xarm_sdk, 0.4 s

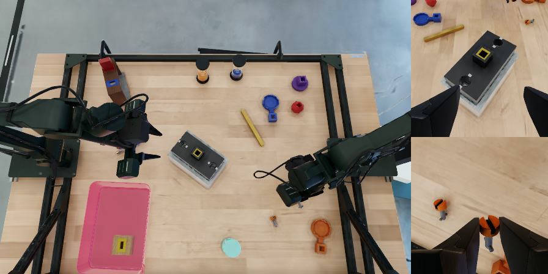R -133 -281 50, -36 17 -92, 34 -89 -30, 16. L -18 120 224, -2 -72 -70, -100 3 0, 55. Camera -226 -8 932, 31 0 -95, 0 -100 -1
right.set_servo_cartesian([-133.0, -281.2, 49.8, -161.9, 15.0, 25.8])
right.set_gripper_position(172)
left.set_servo_cartesian([-17.8, 119.7, 224.2, 179.9, -45.7, -91.8])
left.set_gripper_position(584)

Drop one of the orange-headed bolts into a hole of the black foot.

right.set_servo_cartesian([-130.4, -284.2, 49.5, -153.5, 11.1, 37.4])
right.set_gripper_position(0)
left.set_servo_cartesian([-17.8, 119.6, 224.1, 180.0, -45.7, -92.0])
left.set_gripper_position(586)
